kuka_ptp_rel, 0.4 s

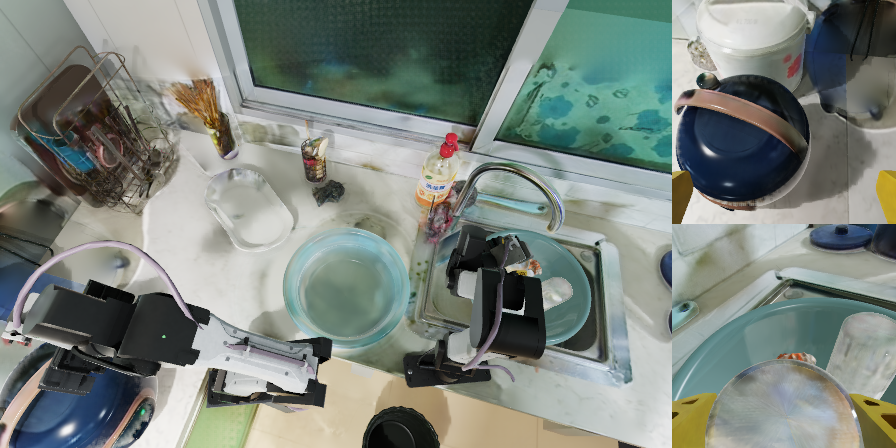R joints -15 85 18 29 58 35, 232 -439 85, 18 -93 -32, -98 -18 -4, 62. L joints 77 53 94 -79 0 0, 41 420 395, 17 79 -60, 98 -21 0, 94. Camera -120 31 972, 49 -3 -87, -8 -100 -1

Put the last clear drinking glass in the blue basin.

R: PTP_REL {A1 -0.24, A2 4.48, A3 -0.86, A4 5.68, A5 0.14, A6 0.03}
R: GRIP(21.2)
L: GRIP(94.0)
